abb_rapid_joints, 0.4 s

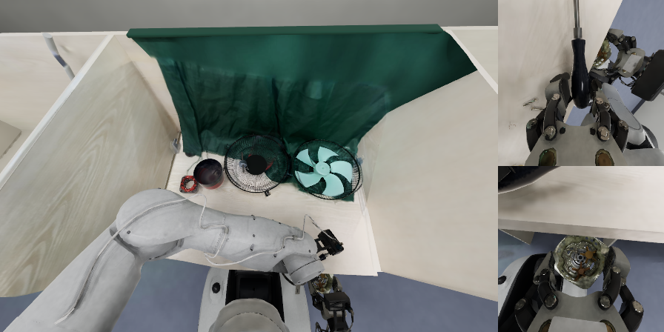R joints -145 -63 75 -96 -69 15 -34, 95 -255 -50, 87 8 -49, 9 -100 0, 91. L joints 17 -98 21 -87 -7 23 -42, 149 -185 40, -21 -37 -90, -86 -37 35, 36. Camera 232 10 676, 43 3 -90, 2 -100 -2
T_ROB_R: MoveAbsJ [-145.4,-63.1,75.0,-96.1,-68.7,15.0,-34.4], vmax, fine, tool0;
T_ROB_R: g_MoveTo 91.4;
T_ROB_L: MoveAbsJ [16.6,-97.7,21.1,-86.6,-7.4,23.2,-42.3], vmax, fine, tool0;
T_ROB_L: g_MoveTo 35.5;

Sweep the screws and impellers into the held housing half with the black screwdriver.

T_ROB_R: MoveAbsJ [-144.4,-65.4,72.3,-96.5,-71.3,17.6,-33.1], vmax, fine, tool0;
T_ROB_R: g_MoveTo 50.6;
T_ROB_L: MoveAbsJ [13.4,-89.0,21.3,-92.7,-6.8,24.7,-41.5], vmax, fine, tool0;
T_ROB_L: g_MoveTo 0.0;
